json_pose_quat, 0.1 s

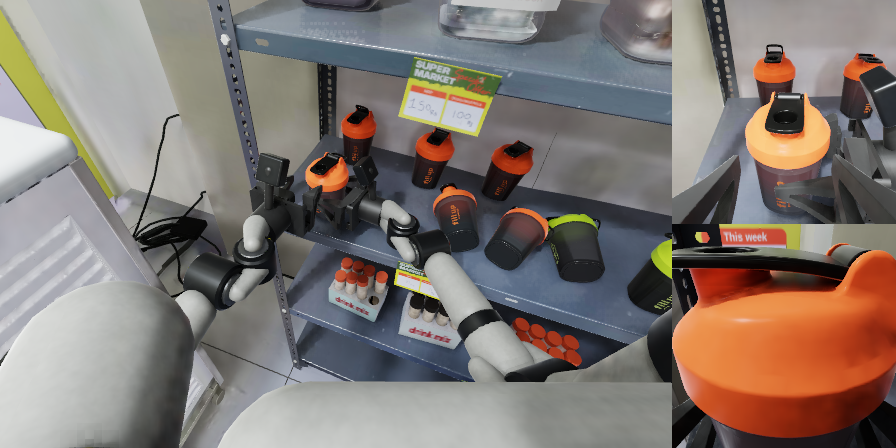R 613 73 64, 53 85 -5, 85 -53 0, 77. L 537 115 142, 89 -44 -6, -45 -90 -1, 58. Base. Camera 63 62 532, 70 -1 -72, 0 -100 1
{"right": {"position": [0.613, 0.073, 0.064], "rotation": [0.332, -0.635, -0.351, -0.602], "gripper": 0.077}, "left": {"position": [0.537, 0.115, 0.142], "rotation": [0.153, 0.709, -0.170, 0.667], "gripper": 0.058}, "base": [0.000, 0.000, 0.000]}

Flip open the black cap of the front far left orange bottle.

{"right": {"position": [0.612, 0.073, 0.063], "rotation": [0.335, -0.635, -0.349, -0.603], "gripper": 0.063}, "left": {"position": [0.539, 0.116, 0.141], "rotation": [0.152, 0.710, -0.170, 0.666]}}
